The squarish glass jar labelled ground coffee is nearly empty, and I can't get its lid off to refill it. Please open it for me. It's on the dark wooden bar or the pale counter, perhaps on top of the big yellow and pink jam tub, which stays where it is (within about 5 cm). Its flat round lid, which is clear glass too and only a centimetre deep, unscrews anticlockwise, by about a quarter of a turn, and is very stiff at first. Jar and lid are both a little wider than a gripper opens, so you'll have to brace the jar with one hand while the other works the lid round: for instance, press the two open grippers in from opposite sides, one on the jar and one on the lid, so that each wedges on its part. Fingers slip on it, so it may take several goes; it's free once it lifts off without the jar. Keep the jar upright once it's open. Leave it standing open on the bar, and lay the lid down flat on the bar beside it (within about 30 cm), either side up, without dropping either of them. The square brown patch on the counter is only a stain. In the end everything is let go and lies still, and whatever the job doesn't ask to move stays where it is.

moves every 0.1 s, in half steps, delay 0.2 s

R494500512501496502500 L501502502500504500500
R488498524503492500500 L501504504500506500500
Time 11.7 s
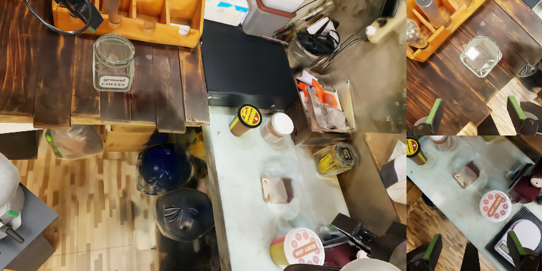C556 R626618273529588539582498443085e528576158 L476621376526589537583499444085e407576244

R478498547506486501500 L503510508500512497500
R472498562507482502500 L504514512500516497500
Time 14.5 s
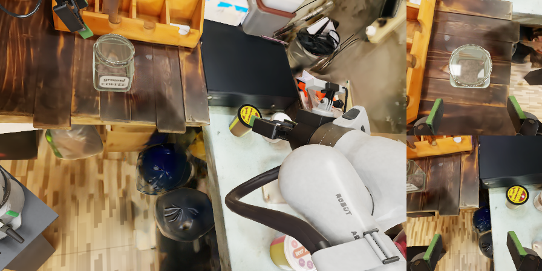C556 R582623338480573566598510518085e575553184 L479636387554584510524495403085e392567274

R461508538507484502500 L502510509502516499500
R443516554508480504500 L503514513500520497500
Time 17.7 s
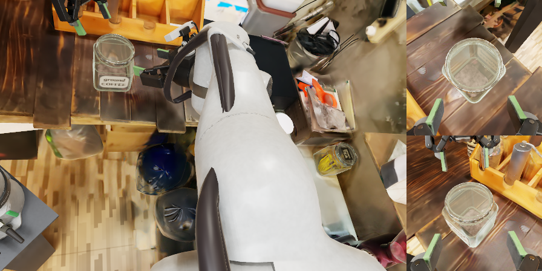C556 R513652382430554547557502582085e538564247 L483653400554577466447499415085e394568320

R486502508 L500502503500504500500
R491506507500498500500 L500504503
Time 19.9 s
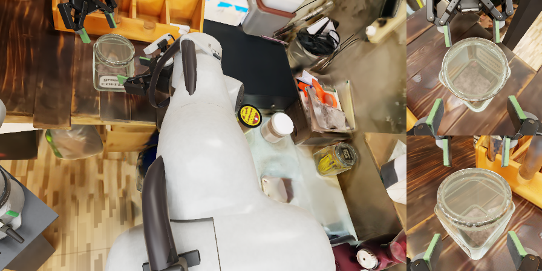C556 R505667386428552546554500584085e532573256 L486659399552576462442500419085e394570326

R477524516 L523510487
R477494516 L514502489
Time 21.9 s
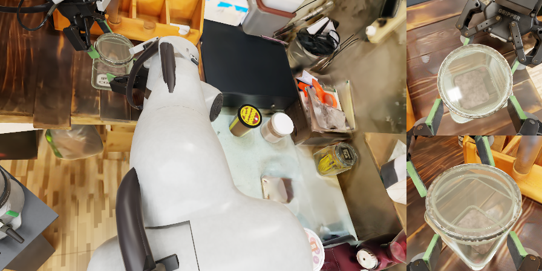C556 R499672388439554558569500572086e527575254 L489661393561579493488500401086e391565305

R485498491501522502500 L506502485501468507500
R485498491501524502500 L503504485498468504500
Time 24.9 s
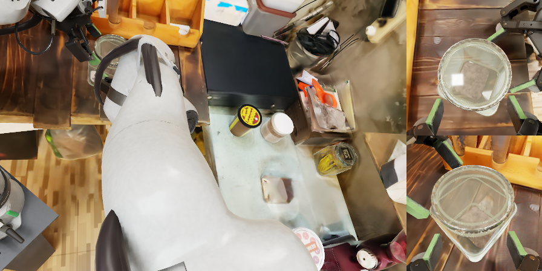C556 R500669383457559568584500553085e527569247 L486661390560580506509501400085e391564294

R518486501488484491500 L495500519498534494500
R514484502488482491500 L495502519498532494500
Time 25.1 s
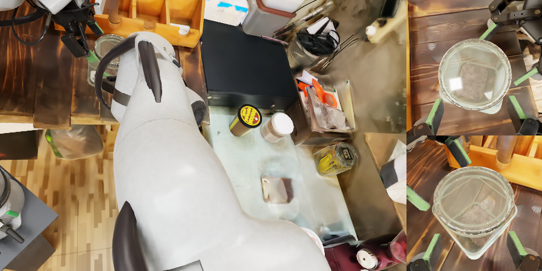C556 R501667383454561564581500558085e529568247 L486661392562579498496500400085e390566299

R512488503494488495500 L494500515499520496500
R512492506495492496500 L494500512500516497500
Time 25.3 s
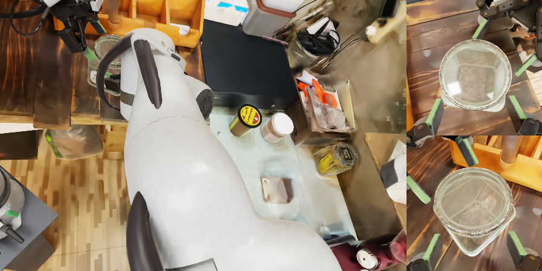C556 R501665383452565558577500564085e531567247 L486661393563577489484500401085e389567304

R514494505495490494500 L493502508500516497500
R513488507494488492500 L496502511498520497500
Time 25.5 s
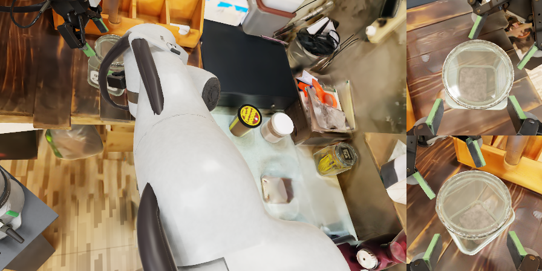C556 R502665383450566556574500567085e532567247 L486661394563576486478500402085e388568308

R513490507495492494500 L497502512499516498500
R512492506494492495500 L496502511499514498500
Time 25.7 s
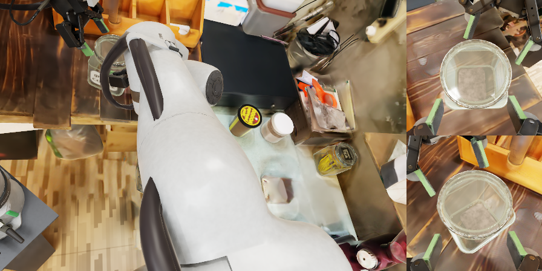C556 R502663384449569552571500571085e533567248 L486661394563575481471500404085e388568311

R511492507495492494500 L493500511500514497500
R512494509498496497500 L492500509499510498500
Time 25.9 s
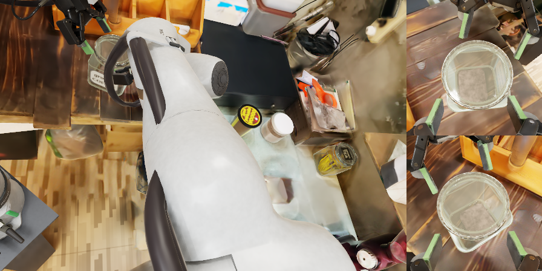C556 R502662384448571548568500573085e533567248 L487661395562575478466500406085e388569314

R512500506 L495502506
R507504502 L494504502
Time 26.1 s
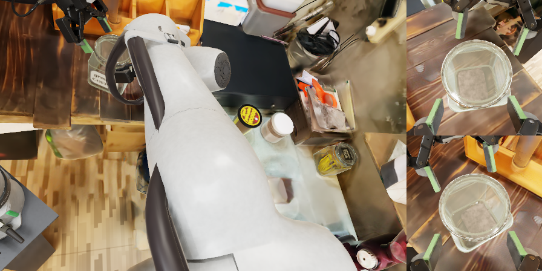C556 R503661384448572546567500575085e533567248 L486660396562574475462500408085e388570315

R507502502 L492504503
R510502503 L492502506
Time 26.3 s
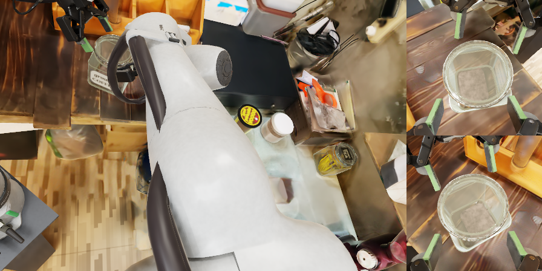C556 R502661384448572546566500575085e533567249 L487660395562574474462500408085e388570316

R506502501 L492502506
R503502500 L494502502
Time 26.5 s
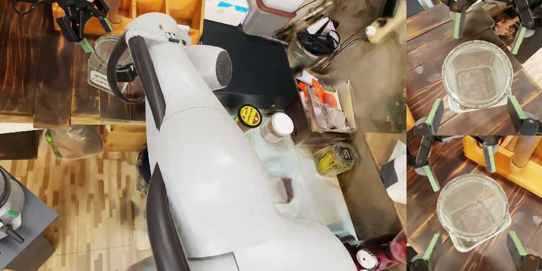C556 R503661384448572546567500574085e533567249 L486660396562574474462500408085e388570316

hold
hold
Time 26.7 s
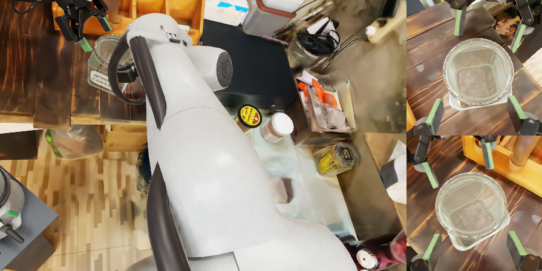C556 R503662384448572547567500574085e533567249 L486661396562574475462500407085e388570316

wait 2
R500496500500500500489 L499498498500500500489
R500494500500500500489 L496494498500500500489
R494496505500500500491 L504496495500500500491
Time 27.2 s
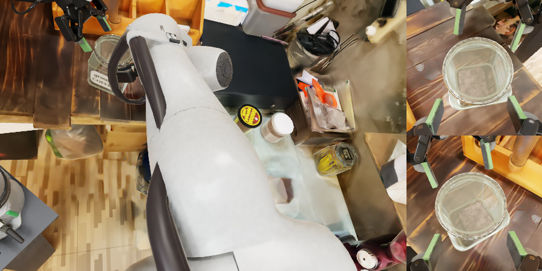C556 R503662385449572547567500574084e533567249 L486661396562575475462500407083e388570316

R486498508 L512498493
R485500509 L517502492
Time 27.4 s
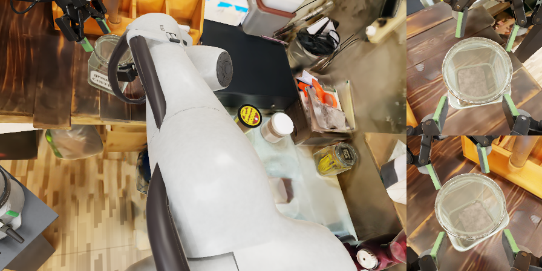C556 R503661385448572547567500574074e533567249 L485660396562575475462500407074e388570315

R489502509 L515500496
R494500505 L512498496
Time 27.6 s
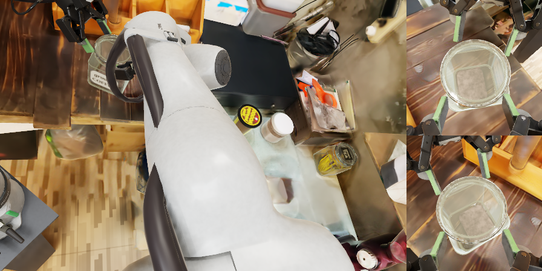C556 R502661386449572547567499574075e533568249 L487660395561575474462500408074e388570315

R491498505 L512498493
R490484503 L511484494
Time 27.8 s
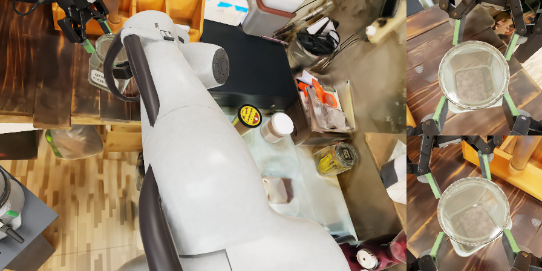C556 R502661386449572547567499574075e532568249 L487660395561575475462500407074e388570315

R490470503 L509472493
R491464502 L511466491
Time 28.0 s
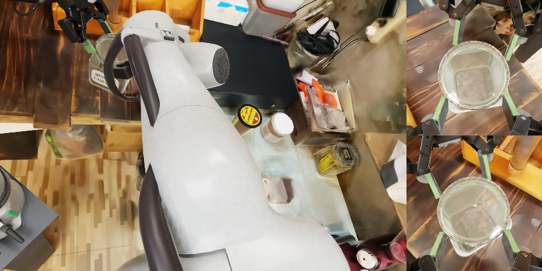C556 R502661386449572547567499574075e533568249 L487660395561575475462500407074e388570315

R492466499 L511470491
R492482499 L511484491
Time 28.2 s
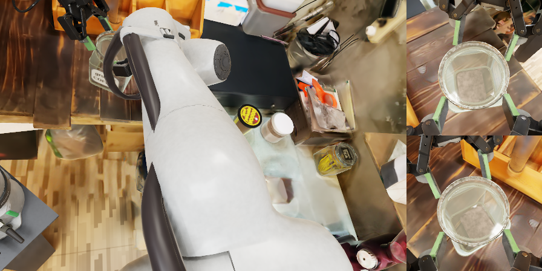C556 R502657387449572547567499574075e533567249 L487656395561575476463500407074e388569314

R490490500 L510492490
R490496500 L510498490
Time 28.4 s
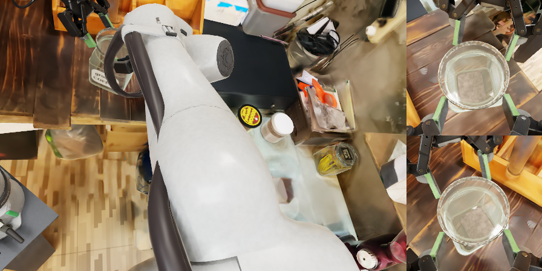C556 R502656387449572547567499574075e534567248 L487655395561575475463500407074e388569313

R490496500 L511498491
R490496500 L511498491
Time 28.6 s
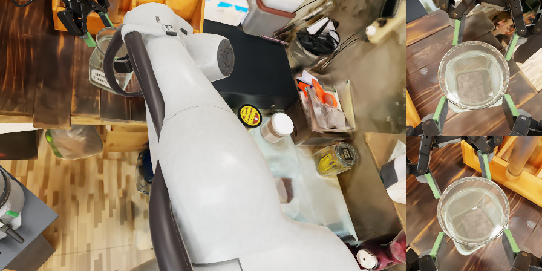C556 R502656387449572547567499574075e534566248 L487655395561575475463500407074e388569313

R490496500 L511498491
R491496502 L511498491
R491496502 L511498491
R491496502 L511498491
R491496502 L511498491
R491496502 L511498491
R490496500 L511498491
R491496502 L511498491
R478492492 L499494483
R465490481497502500500 L485490474
R446484466 L465486459499504498500
R435482459499504498500 L456484453
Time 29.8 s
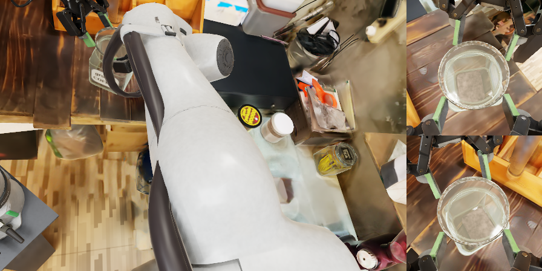C556 R499655385449572547568500574075e534566247 L485654394561575475463500407074e387570311

R439484461 L460486455499504498500
R439490461499504498500 L462492454500504500500
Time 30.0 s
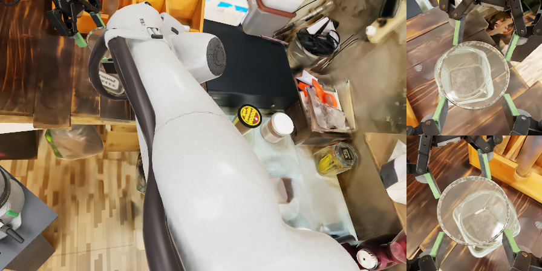C556 R494654381450573547568500573075e533564244 L479653390561575475461500408074e384571305

R438496459497504500500 L460498452
R434498455497504500500 L455498449500504500500
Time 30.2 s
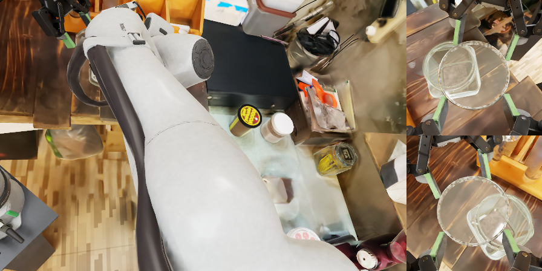C556 R488653377451573547569500572075e533563241 L474652386560576474461500408074e382572299

R456494473 L477498464
R462506477499504498500 L481510469
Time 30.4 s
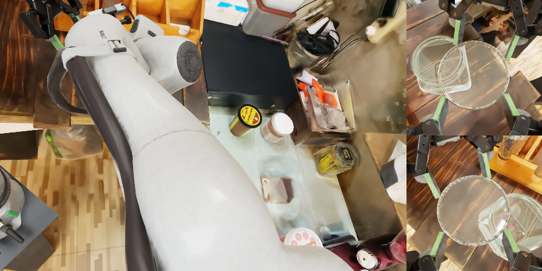C556 R482653373452574547570500571075e532562239 L468652382559576474460500408074e380574293

R455520474 L476524466498504501500
R436526463499504498500 L458530456500506500500
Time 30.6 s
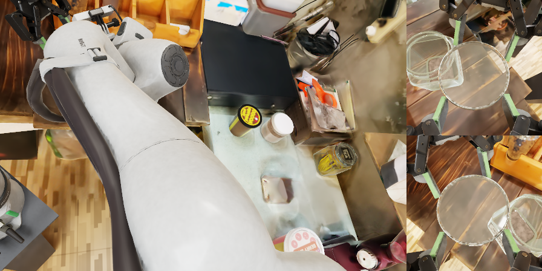C556 R480654371453575547571500570075e532562237 L465653380559576474459500409074e379575290

R441538473499504498500 L460540465
R455550484497504500500 L476552476499504498500
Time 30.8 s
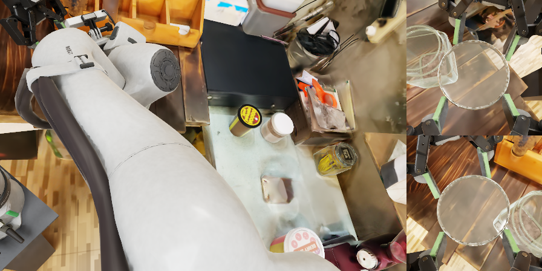C556 R474657367455575548572500569075e530562237 L459656376558577473458500409074e379576286

R463556491499506498500 L482560483
R464556503 L485562494498504501500
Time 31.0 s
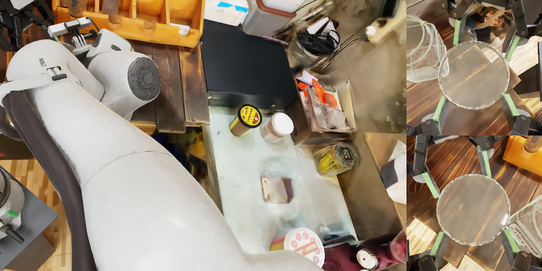C556 R470663364456576547573500568075e527564237 L456661374558577473457501410074e378577283

R466558509500504500500 L486564498
R471562515 L491570505499504498500
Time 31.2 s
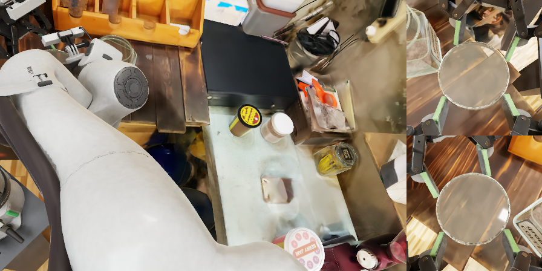C556 R467669363458577548574499567075e523567239 L453667373557577472456500410074e378577285

R480534513 L500542503
R478524514501502502500 L498534504
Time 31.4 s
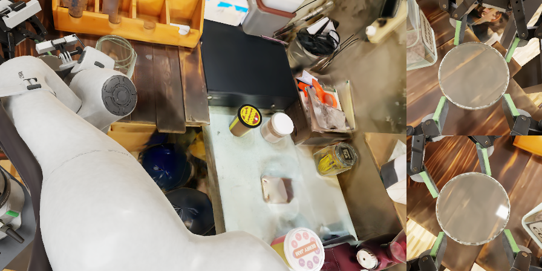C556 R465677364458578547575500566075e520571241 L451675374557578472456500410074e377577287

R478522514 L496532505500502500500
R475534517498502501500 L495542506
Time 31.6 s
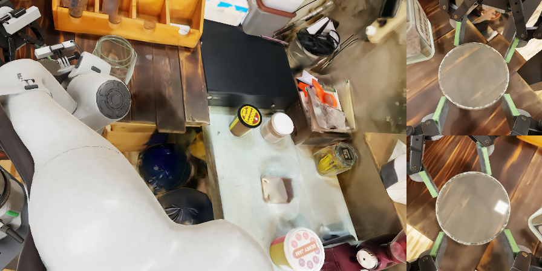C556 R464679364459577548575499566075e518574243 L450677375556577472455500411074e377577290

R481526518 L501536507500504500500
R484510512 L504520502
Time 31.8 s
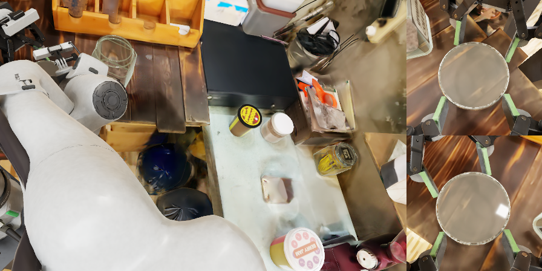C556 R462684366459578548576500565075e516576245 L448682376556578472454501411074e377577292

R486506511 L504518499
R485506509501500502500 L504516499
